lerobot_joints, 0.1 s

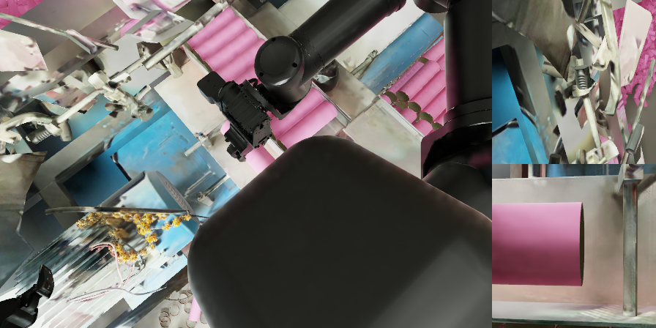R joints 94 -134 -65 -128 -166 7 -70, 264 -101 392, -13 1 -99, 0 -100 -1, 49. L joints 16 11 42 -132 -21 52 -80, 359 428 454, 75 -33 -57, -38 -92 2, 107. Camera 143 14 1094, 14 -12 -98, -64 -77 0
{"right_j1.pos": 93.5, "right_j2.pos": -134.0, "right_j3.pos": -65.5, "right_j4.pos": -128.4, "right_j5.pos": -166.0, "right_j6.pos": 6.6, "right_j7.pos": -70.4, "right_grip.pos": 45, "left_j1.pos": 15.7, "left_j2.pos": 10.9, "left_j3.pos": 41.7, "left_j4.pos": -131.6, "left_j5.pos": -21.3, "left_j6.pos": 52.3, "left_j7.pos": -80.2, "left_grip.pos": 100}

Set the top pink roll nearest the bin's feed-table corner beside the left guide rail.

{"right_j1.pos": 96.4, "right_j2.pos": -135.7, "right_j3.pos": -63.4, "right_j4.pos": -125.4, "right_j5.pos": -162.7, "right_j6.pos": 6.7, "right_j7.pos": -68.0, "right_grip.pos": 35, "left_j1.pos": 15.7, "left_j2.pos": 10.9, "left_j3.pos": 41.7, "left_j4.pos": -131.6, "left_j5.pos": -21.3, "left_j6.pos": 52.3, "left_j7.pos": -80.2, "left_grip.pos": 100}
